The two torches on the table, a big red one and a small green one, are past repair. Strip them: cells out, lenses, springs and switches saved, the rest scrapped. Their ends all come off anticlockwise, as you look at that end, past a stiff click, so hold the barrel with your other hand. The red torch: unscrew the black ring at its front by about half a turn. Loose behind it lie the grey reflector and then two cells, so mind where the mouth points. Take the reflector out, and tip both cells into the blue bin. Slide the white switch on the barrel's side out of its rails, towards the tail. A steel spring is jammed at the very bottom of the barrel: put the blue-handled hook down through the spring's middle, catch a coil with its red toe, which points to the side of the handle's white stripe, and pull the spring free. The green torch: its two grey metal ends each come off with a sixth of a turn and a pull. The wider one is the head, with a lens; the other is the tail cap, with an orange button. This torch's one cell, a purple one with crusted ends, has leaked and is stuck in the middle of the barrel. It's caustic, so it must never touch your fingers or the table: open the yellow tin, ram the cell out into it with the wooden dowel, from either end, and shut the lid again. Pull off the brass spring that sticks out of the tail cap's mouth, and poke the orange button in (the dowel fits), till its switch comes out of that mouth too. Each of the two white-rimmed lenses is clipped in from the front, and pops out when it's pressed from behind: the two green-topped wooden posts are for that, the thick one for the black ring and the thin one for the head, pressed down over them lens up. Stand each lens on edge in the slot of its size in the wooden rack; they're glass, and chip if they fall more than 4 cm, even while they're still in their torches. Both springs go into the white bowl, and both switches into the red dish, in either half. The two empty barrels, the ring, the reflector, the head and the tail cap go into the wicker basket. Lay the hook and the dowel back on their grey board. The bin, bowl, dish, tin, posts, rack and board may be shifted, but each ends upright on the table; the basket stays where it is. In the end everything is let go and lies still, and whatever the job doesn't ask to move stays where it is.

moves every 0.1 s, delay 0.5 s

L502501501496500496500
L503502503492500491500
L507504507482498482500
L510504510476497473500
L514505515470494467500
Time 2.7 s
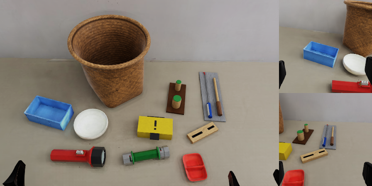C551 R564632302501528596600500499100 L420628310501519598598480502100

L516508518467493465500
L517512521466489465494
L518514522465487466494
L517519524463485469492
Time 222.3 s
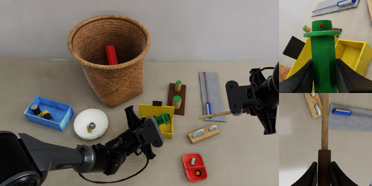C551 R576632344509593536496465593015 L515657354557540572542561433026

L506490507503499496490
L504486505503499496490
L504483505503499495490
L504483505503500496490
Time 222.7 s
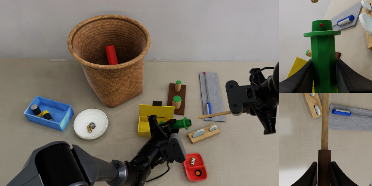C551 R576631344509593536496464593015 L532661354559518579539579452026

L504482504503500496490
L503484504503500496490
L502487503502500497490
L501489502501500497490
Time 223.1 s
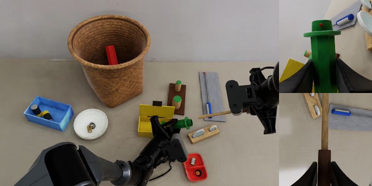C551 R576631344509593536496464593015 L533663356559516579540579454026

L501493501
L501495500
L501498499
hold
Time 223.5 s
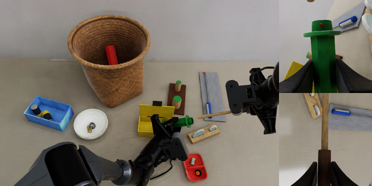C551 R576631344509593536496464593015 L534662356559514580541579455026

hold
hold
hold
R498502501
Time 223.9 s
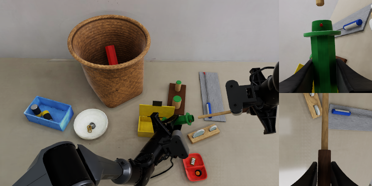C551 R576631344509593536496464593015 L534659357559512580543579456026

R497504502
R496505502
R496506502
R496506501
R495507500
R495508499
R495508499
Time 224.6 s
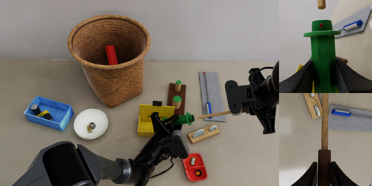C551 R575632344509593536495464593015 L534659357559512580544579456026

R495508499
R495508499
R494509499
R493510499 L501500500
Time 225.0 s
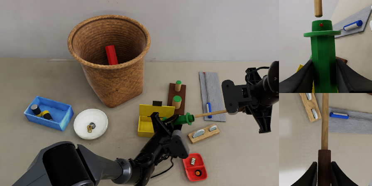C551 R573633346508593537495463593015 L534659357559512580544579456026

R491511499 L503498500
R489512500 L504497499
R490511500 L506496500
R492510500 L507495500
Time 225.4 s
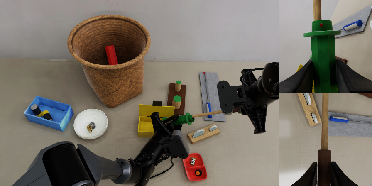C551 R571634346507593537496463593015 L534659357559512580544579456026

R494509499 L509494499
R493510498 L512492497
R492510498 L512492496
R490512497 L512491496
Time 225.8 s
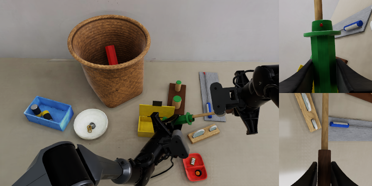C551 R567636347508593537496464593015 L534659357559512580544579456026

R491511497 L512490495503502499490
R493510496 L513489494503502499490
R493509496 L514488494503503499490
R494509496 L514488494503503499490
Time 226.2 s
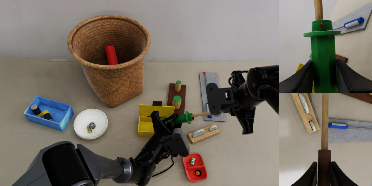C551 R566637348509592538496463593015 L534659358557514581544578456026

R494510495497499501490 L513489493503503498490
R494509495497500501490 L510491494503502499490
R496507497 L502496499
R498503498 L497500503
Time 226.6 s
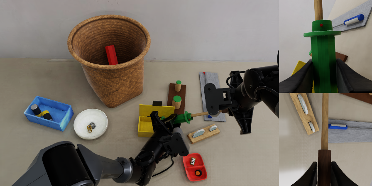C551 R566637348510592538496462593015 L533660359556516582544578455026

L495501505
L495502504
L495502504
L495502504
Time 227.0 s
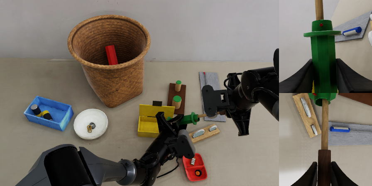C551 R564639347509593536496464593015 L538657356559512580543579456026

L496502503
L497502502
L498502501
L498502501
